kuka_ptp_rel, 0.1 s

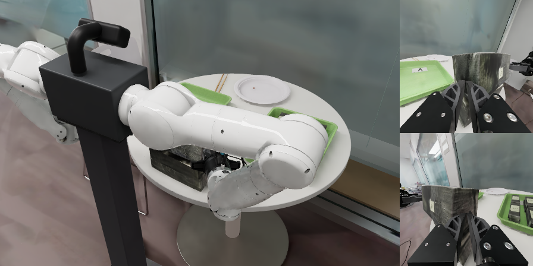R joints -87 7 12 -129 44 -48 -17, 264 -167 170, 75 63 -19, 62 -77 -14, 0. L joints 53 -8 19 -133 -40 -33 26, 268 79 168, 72 -66 -20, -65 -75 15, 0. Camera -537 -608 922, 69 41 -60, 50 -86 -1

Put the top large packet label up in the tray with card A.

R: PTP_REL {A1 1.01, A2 1.79, A3 1.62, A4 -2.16, A5 3.53, A6 1.93, A7 1.77}
L: PTP_REL {A1 -1.53, A2 2.17, A3 -1.27, A4 -1.46, A5 -3.15, A6 1.15, A7 -2.52}
